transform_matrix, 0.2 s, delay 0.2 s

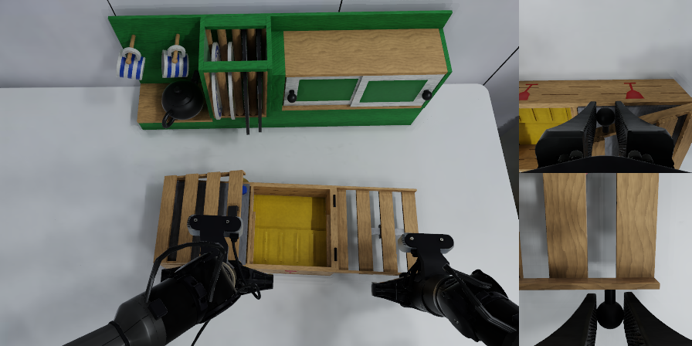R 184 -267 60, 19 -1 -98, -9 -100 0, 18. L 211 58 113, 16 0 -99, 10 100 1, 18. Camera 137 -3 799, 35 -1 -94, -5 -100 0
right matrix: 0.979 -0.086 0.187 0.184 -0.085 -0.996 -0.015 -0.267 0.187 -0.002 -0.982 0.060; gripper: 0.018
left matrix: -0.983 0.096 0.159 0.211 0.097 0.995 -0.001 0.058 -0.159 0.014 -0.987 0.113; gripper: 0.018

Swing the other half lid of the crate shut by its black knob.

right matrix: 0.980 -0.086 0.178 0.184 -0.085 -0.996 -0.014 -0.264 0.179 -0.001 -0.984 0.088; gripper: 0.012
left matrix: -0.982 0.087 0.165 0.210 0.085 0.996 -0.019 0.048 -0.167 -0.005 -0.986 0.070; gripper: 0.012
